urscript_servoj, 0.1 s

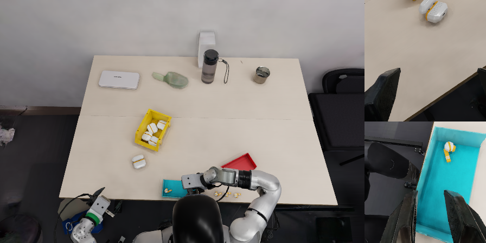R joints -75 -55 72 -27 57 40 30, 175 13 64, -20 65 -73, 98 15 -14, 27. L joints 29 42 43 -5 -23 -3 -63, 175 315 73, 75 -40 -53, -58 -78 -22, 82. Camera 49 33 998, 43 -2 -90, -6 -100 -1
servoj([-1.3049, -0.9666, 1.2493, -0.4797, 1.0020, 0.6947, 0.5299]) # right
rq_move(170) # right
servoj([0.5113, 0.7365, 0.7537, -0.0846, -0.4098, -0.0608, -1.1075]) # left
rq_move(0) # left

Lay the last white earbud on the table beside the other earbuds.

servoj([-1.4218, -0.6050, 1.2210, -0.2420, 1.0618, 0.8557, 0.4540]) # right
rq_move(171) # right
